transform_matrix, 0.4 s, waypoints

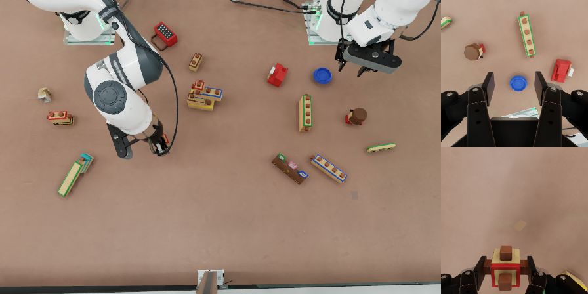R 567 -149 162, -7 12 -99, -92 -39 2, 54. L 414 405 332, 0 0 -100, -35 -94 -1, 52. Camera 885 16 1050, -32 2 -95, 1 100 2
right matrix: 0.381 -0.922 -0.068 0.567 -0.914 -0.387 0.121 -0.149 -0.138 0.016 -0.990 0.162; gripper: 0.054
left matrix: 0.936 -0.352 0.004 0.414 -0.352 -0.936 0.005 0.405 0.002 -0.006 -1.000 0.332; gripper: 0.052

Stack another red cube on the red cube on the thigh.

right matrix: -0.005 -1.000 0.022 0.429 -0.978 0.009 0.208 -0.058 -0.208 -0.020 -0.978 0.226; gripper: 0.013
left matrix: 0.936 -0.353 0.004 0.414 -0.353 -0.936 0.004 0.405 0.002 -0.005 -1.000 0.331
